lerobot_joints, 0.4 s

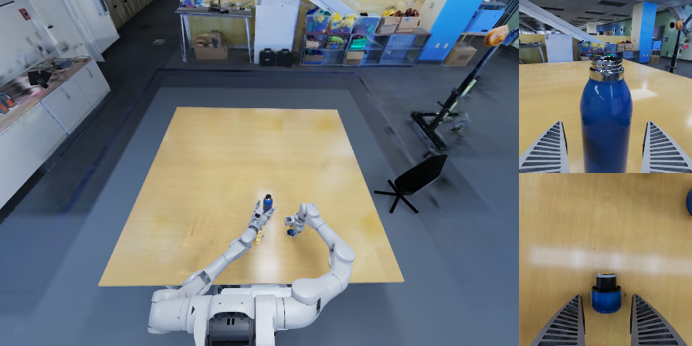R joints -31 -58 -73 -81 -6 -15 67, 531 -326 36, 6 11 -99, 99 9 7, 66. L joints 66 4 48 -75 -21 11 21, 675 -153 145, 88 -39 -28, -41 -91 0, 108. Camera -91 -61 1401, 64 -3 -77, -1 -100 2
{"right_j1.pos": -31.2, "right_j2.pos": -57.7, "right_j3.pos": -72.7, "right_j4.pos": -80.8, "right_j5.pos": -5.7, "right_j6.pos": -14.6, "right_j7.pos": 66.8, "right_grip.pos": 55, "left_j1.pos": 66.4, "left_j2.pos": 3.6, "left_j3.pos": 47.5, "left_j4.pos": -75.4, "left_j5.pos": -21.1, "left_j6.pos": 10.6, "left_j7.pos": 20.5, "left_grip.pos": 90}

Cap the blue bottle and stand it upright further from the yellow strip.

{"right_j1.pos": -31.6, "right_j2.pos": -56.5, "right_j3.pos": -73.2, "right_j4.pos": -79.1, "right_j5.pos": -5.8, "right_j6.pos": -13.8, "right_j7.pos": 65.9, "right_grip.pos": 55, "left_j1.pos": 64.2, "left_j2.pos": 1.4, "left_j3.pos": 47.5, "left_j4.pos": -70.5, "left_j5.pos": -21.2, "left_j6.pos": 8.7, "left_j7.pos": 19.7, "left_grip.pos": 90}
